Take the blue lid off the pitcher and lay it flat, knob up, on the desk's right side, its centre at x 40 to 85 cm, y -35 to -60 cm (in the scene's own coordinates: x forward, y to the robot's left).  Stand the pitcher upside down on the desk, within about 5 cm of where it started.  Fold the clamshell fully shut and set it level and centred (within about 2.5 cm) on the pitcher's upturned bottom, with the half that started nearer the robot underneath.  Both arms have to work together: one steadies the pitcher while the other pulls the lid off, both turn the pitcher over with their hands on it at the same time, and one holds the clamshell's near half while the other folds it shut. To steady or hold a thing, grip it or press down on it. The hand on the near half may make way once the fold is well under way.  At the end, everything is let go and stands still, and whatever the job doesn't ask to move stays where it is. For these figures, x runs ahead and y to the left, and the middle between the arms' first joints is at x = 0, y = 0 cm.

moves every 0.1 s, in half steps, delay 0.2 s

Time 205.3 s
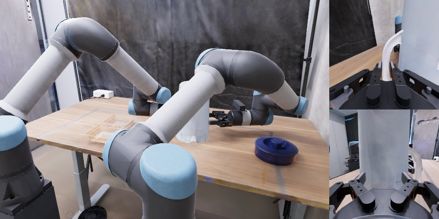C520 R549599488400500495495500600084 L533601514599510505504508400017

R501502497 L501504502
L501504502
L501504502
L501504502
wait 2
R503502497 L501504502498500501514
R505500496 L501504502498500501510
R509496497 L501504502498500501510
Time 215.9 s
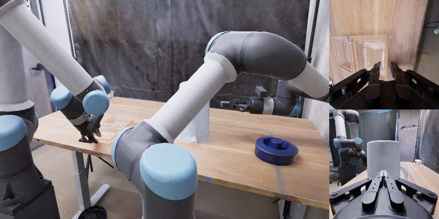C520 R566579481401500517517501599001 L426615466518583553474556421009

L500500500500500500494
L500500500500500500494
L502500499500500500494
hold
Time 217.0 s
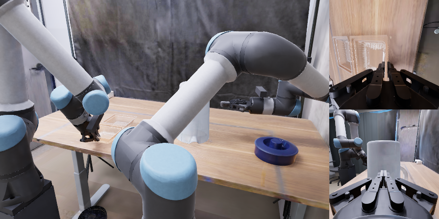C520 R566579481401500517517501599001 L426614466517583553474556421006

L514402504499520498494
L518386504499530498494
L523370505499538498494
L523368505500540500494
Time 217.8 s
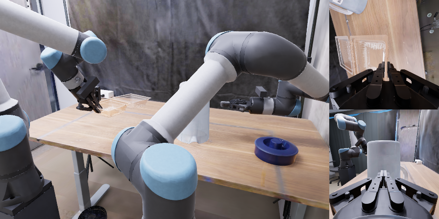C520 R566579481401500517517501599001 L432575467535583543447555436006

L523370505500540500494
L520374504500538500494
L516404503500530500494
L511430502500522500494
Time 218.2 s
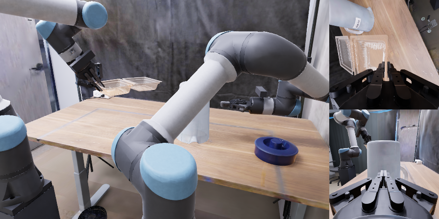C520 R566579481401500517517501599001 L436552468545583533433556451006

L505470502500510500494
L501486502
hold
hold
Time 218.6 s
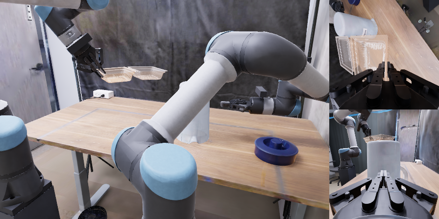C520 R566579481401500517517501599001 L438543469548583529429556458006

hold
L507496502500502500494
L529488511500508500494
L562478525499516503494
L598470538499524503494
L626466547499530503494
L651470551499534503494
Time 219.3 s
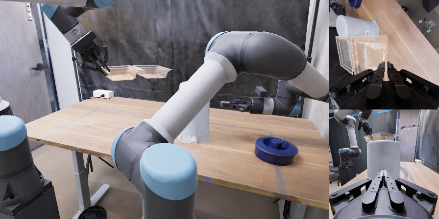C520 R566579481401500517517501599001 L446540472549584525425555463006

L666478553499538503494
L676490551501542502494
L679504546500544500494
L674520539500542500494
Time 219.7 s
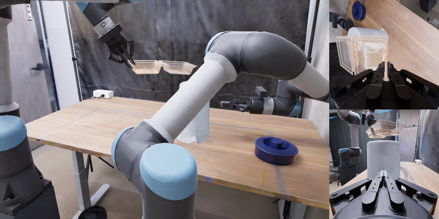C520 R566579481401500517517501599001 L475535482553584513418554481006

L665532530497540499494
L651542520499538498494
L632546514499534498494
L606546506499528498494
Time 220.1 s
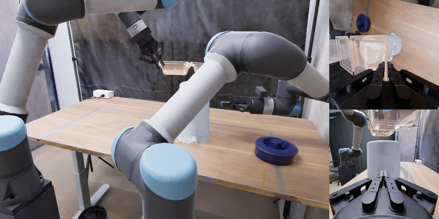C520 R566579481401500517517501599001 L505539488555584499416555502006

L579538502499522498494
L548526498499514498494
L523514498500506500494
L506506498
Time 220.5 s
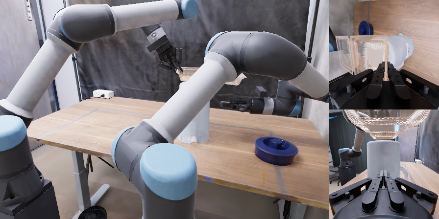C520 R566579481401500517517501599001 L520546489555583491418556514006

L502504499
L502504499
L502504499
hold
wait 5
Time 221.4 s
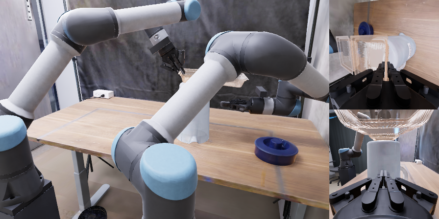C520 R566579481401500517517501599001 L521547489555583490418556515006

L502502499
L502504499
L500504500
L500506500
L500506500
L500504500
L498504501
L498504501
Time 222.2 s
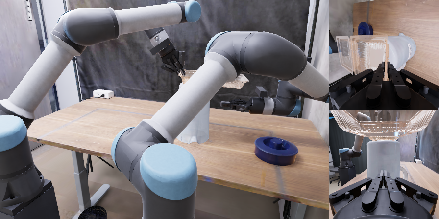C520 R566579481401500517517501599001 L521548489555583490418556515006

L498504501
L500500500
L500500500
L500500500
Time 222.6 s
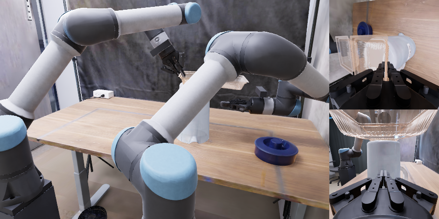C520 R566579481401500517517501599001 L521550489555583490418555515006

hold
L498496501
L498494501
L498492501
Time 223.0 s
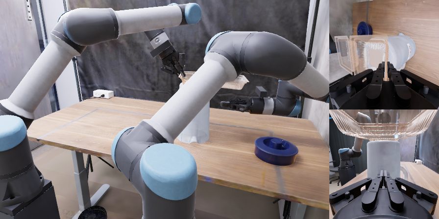C520 R566579481401500517517501599001 L522550489555583490418556515006

L498492501
L498492501
L498496501
L498496501
hold
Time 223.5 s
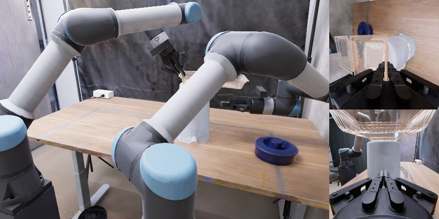C520 R566579481401500517517501599001 L521549489555583490418556515006

L498496501
L498496501
R509484497500504500499 L500496500
R519466493500508500499 L501496502
R535436490500512500499 L499496503
R545418489501514502499
R547414490500510500499
R545420491500508500499
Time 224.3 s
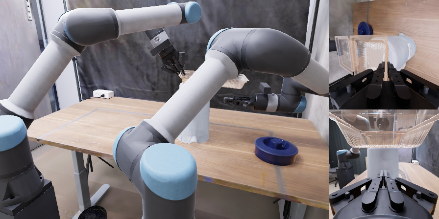C520 R572570480403500523523501597001 L522549489555583490418556515006

R533428493
R528430495
R516432497
R512432498
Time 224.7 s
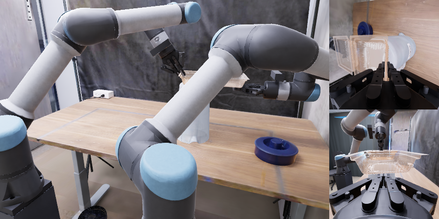C520 R578556478403500526526501597001 L521549489555583490418556515006

R500432500
R494430502
R484432503
R476434504
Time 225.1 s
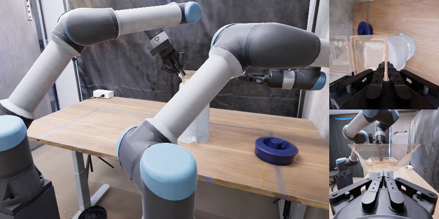C520 R579544478403500526526501597001 L521549489555583490418556515006

R466438505501500496499
R460438507500500494499
R458446508499500492499
R461454509497498492499
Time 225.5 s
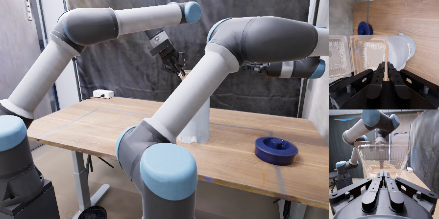C520 R575533479404502526526500596001 L521549489555583490418556515006

R473472507
R485486505
R494498502
R496498501
